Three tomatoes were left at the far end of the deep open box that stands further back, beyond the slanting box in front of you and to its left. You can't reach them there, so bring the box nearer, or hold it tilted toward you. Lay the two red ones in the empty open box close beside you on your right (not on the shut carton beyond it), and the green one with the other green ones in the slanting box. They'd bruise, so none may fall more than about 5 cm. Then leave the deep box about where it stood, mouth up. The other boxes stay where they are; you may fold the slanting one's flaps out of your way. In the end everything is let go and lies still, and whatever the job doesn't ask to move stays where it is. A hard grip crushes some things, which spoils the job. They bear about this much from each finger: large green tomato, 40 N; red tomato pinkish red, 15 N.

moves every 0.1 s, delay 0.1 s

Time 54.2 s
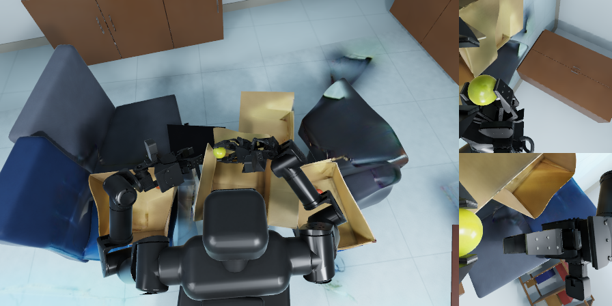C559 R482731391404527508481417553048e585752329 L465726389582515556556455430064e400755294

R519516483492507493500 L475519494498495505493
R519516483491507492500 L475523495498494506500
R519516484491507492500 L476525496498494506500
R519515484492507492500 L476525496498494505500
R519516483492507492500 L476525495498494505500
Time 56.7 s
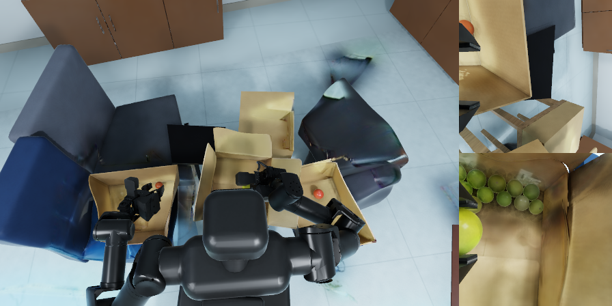C559 R512781373453588511492483598048e599749319 L412789382530555578595483475056e402752257

R491526503498501498500 L491531511498495504500
R490526503 L490531510498495504500
R488526502 L490531511498495504500
R488527501 L490532511498495504500
R489527500 L490532511498495504500
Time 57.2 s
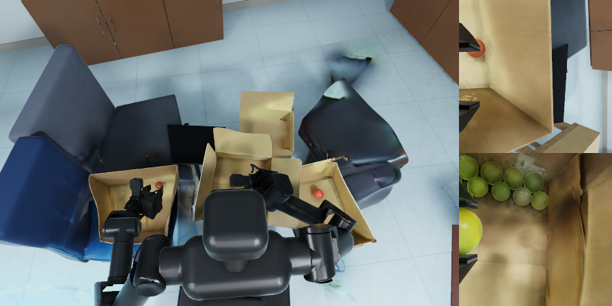C559 R507793375455589511494485599048e594753320 L406805386519560578598490484056e404755261

R490526500 L490532511498495504500e512511514
R493516499 L494519507499497503500e510508509
R494512498 L496516506499497502500
R494512500 L493516508499497502500
R494513499 L494519507499497502500
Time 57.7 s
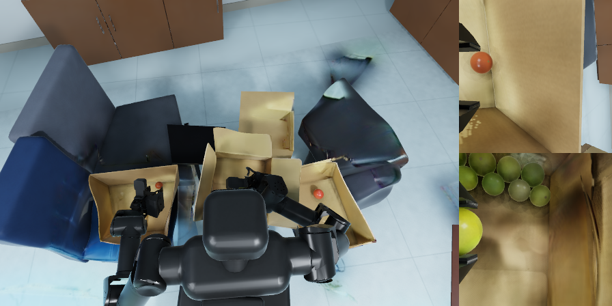C559 R503802376456589511494485599048e590755319 L402817390510563577600495491056e408759267

R496508498 L496511505
R496506498 L497510503499498501500
R496505499 L496509504499498502500
R497505498 L496509505
R497504498 L497507504500499501500
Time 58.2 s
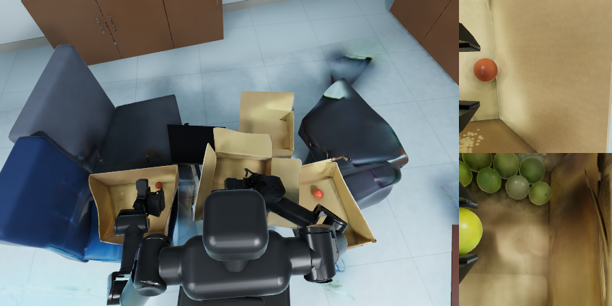C559 R502805377456589511494485599048e588756318 L400823392505565576600498495056e409761270

R497504498 L497506503
R497504498 L498505503500498501500
R498504498 L498505503
R498504498 L498505503
R498503498 L497505503
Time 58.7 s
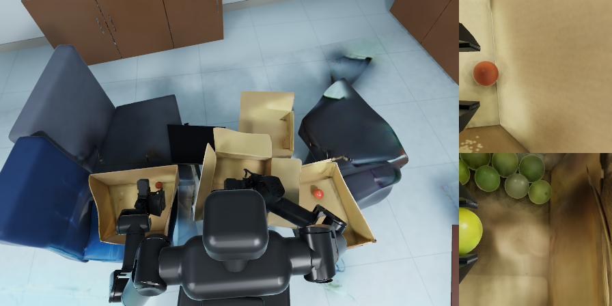C559 R501806377456589511494485599048e588757318 L399826393503565576600500496056e410762271

R498502498499500500518 L498503502
R498501497499500500518
R498501498500500500514
hold
hold
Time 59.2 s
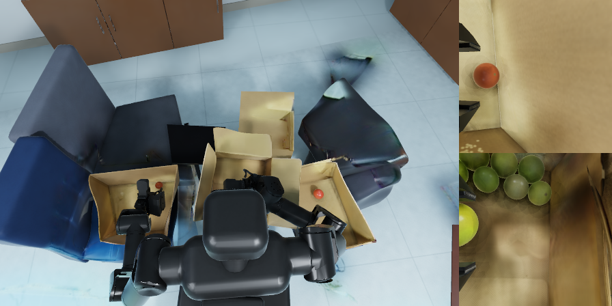C559 R501807376456589510494485599065e587757318 L398827393503565576600500497056e410762272

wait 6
R501499500 L501502503
R501498500 L501505505
R503497500 L501511510
R504495500 L501516514
R506493500 L502518516499499500495
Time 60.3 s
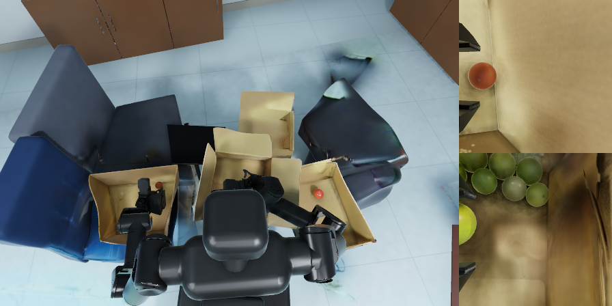C559 R501806376455589510493485599065e588757318 L399830396503564576600500497056e411762276

R506491500 L501517516499499500495
R507489500 L501515515500500500494
R508487500 L500514513
R508485501500501500495 L500510508
R508484501500501500495 L500506505
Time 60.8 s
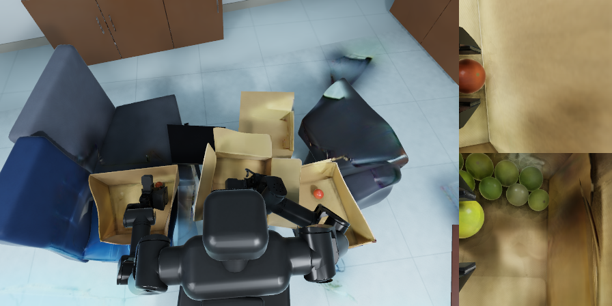C559 R503802375456589510494486599065e590756318 L399837404502565576600500497050e414764285

R507483501501500500494 L500503502500500501495
R507484501501500500494 L500501501500500500495
R507484501501500500495 L500501500500500500494
R507483501 L500500500500500500494
R507483501 L500500500500500500494
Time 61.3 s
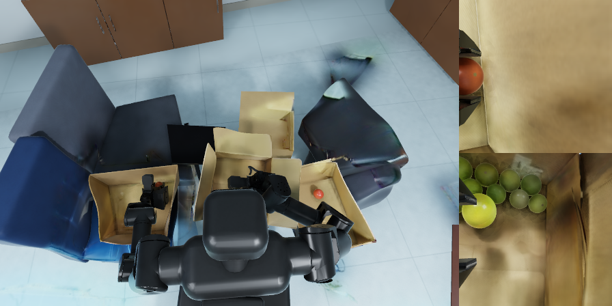C559 R506794374455589509494486599057e593754319 L399838405502565576600500497044e414764287

R506483501 L500500500500499500494
R506483501 L500500500500499500494
R506483501 L500500500499500500494
R507483501 L499500499499500500494
R507483501 L499500500500500500494
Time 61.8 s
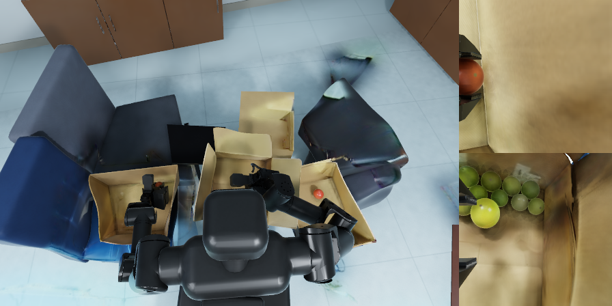C559 R508787373455589509494486599056e595751321 L399838405502565576600500497037e414764287

R506483501 L500497498500500500494
R505484501 L500494496500500500495
R504484502502500501500 L499486493500500500507
R504484503502499501500 L498480490
R502484504502498502500 L499473488
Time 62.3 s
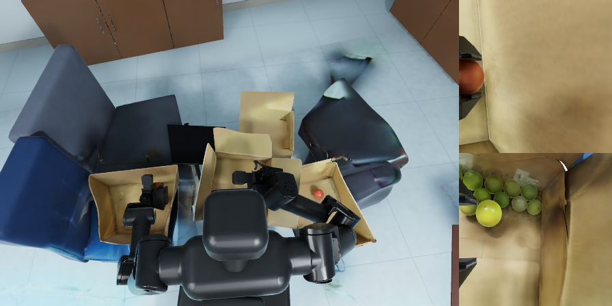C559 R510780373455588510493485599056e597749323 L399835403502565576600500497035e413763284

R500484505504498503500 L500470486
R499485506505497503500 L501467487501502499500
R498487505504496504500 L501467488501503498500
R497487507505496505500 L502467490502503497500e495496484
R496487508506496505500 L504467492502504496500e496496486
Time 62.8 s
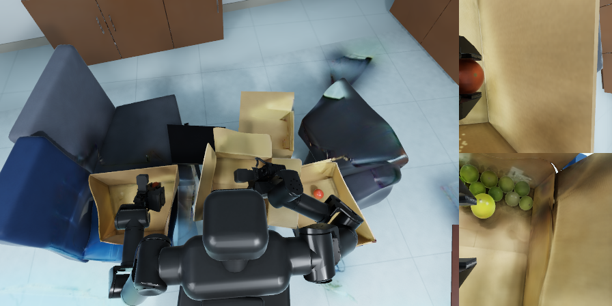C559 R508772375448585513489478597056e598748322 L400820396506564576600498494035e409761274

R496488508505496505500 L505466492502505496500
R495488508505496505500 L504465492502505496500
R495488509506496505500 L504466492502505496500
R495488508506496505500 L504467492502505496500
R495488508505496505500 L504467492502505496500
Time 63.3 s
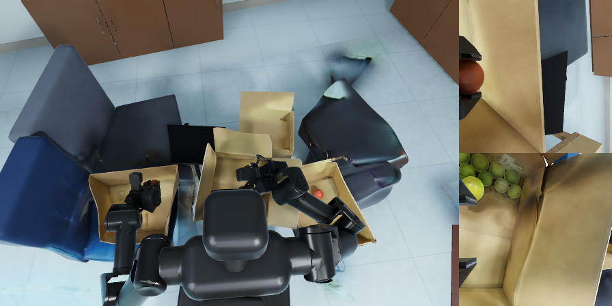C559 R505766378439578517483467593056e599749320 L403804393518561577598490485035e406758269

R495488508505496505500 L504467492502505495500
R495488509505496505500 L505467493502505495500
R495488509505496506500 L506467493502505496500
R495487509506496506500 L511469495502505496500
R495488509506496505500 L514471497502505496500
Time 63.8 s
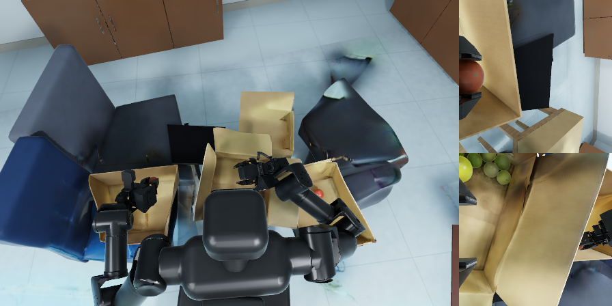C559 R502759382430570518480457588056e598750319 L407788389530556577595482476035e402756266

R495488508505496505500 L519474499502505496500
R495488509505496505500 L522473502503505496500e504505508
R495487509506496505500 L524474503503506495500e506506510
R495487509506496505500 L524474503503506495500
R495486509506496506500 L524474503502505495500
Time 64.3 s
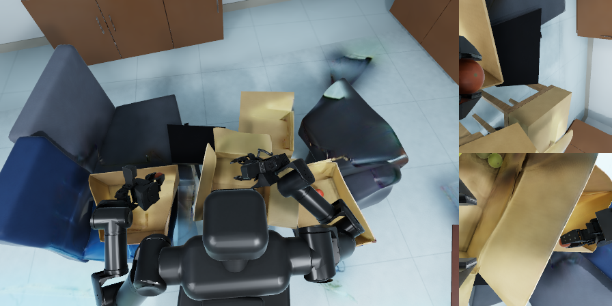C559 R498754385423561519477447581056e597751319 L418775389542550576591475466035e403756269

R495486510506496506500 L525474502502505495500
R495487510505496505500 L525474503503505495500
R495487510505496505500 L524474503503505495500
R494486510506495505500 L525475502502506495500
R495486509506495505500 L525475502502506495500
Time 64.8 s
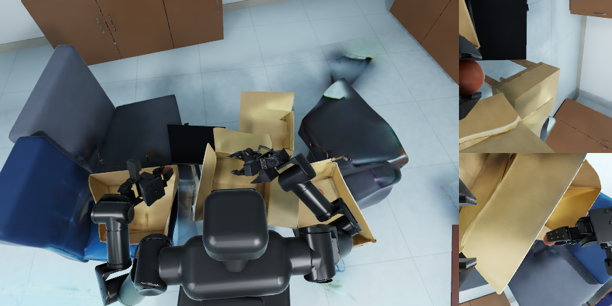C559 R495747388416551517477437574056e596751321 L430763391553543573585468457035e404758275

R495485510506496506500 L525475503503505496500
R495486510506496506500 L525475503503505496500
R495486509506496505500 L526475502502506495500
R496486508506496505500 L525475502502506495500
R496485507506496505500 L525474502503506495500e499498517
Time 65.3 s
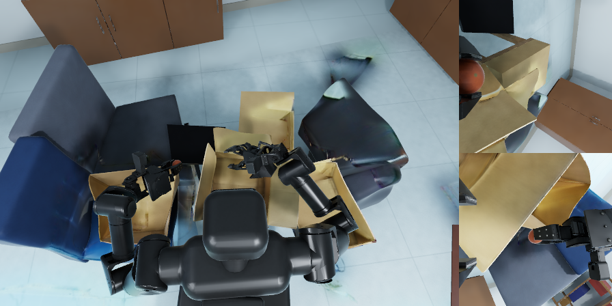C559 R491741391410541514477428565056e593751324 L442751392563535569577463448035e407760284

R496485507505496505500 L526474502503505495500e497497516
R496484507506496506500 L524477502502505495500
R497484506506496506500 L525477502502506495500
R497485505505496505500 L526479503502505496500
R497484506506496505500 L528480503502505496500e499496517
